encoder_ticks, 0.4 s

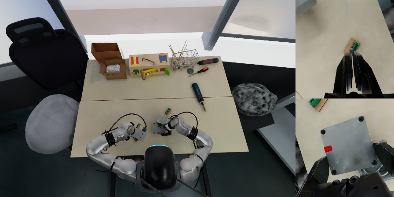R joints -60 -50 45 -23 26 62 56, 247 -40 81, 1 51 -86, 100 -3 -1, 75. L joints -78 81 -69 -38 -22 31 -70, 198 115 102, -8 -25 -96, -89 46 -5, 3. Camera 26 42 1040, 41 0 -91, 0 -100 -1
1370,1476,2561,1790,2342,2753,2687,75,1163,2975,1261,1617,1802,2399,1256,3

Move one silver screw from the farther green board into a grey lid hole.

1370,1476,2561,1790,2342,2753,2687,34,1384,3081,1350,1694,1438,2188,1525,0
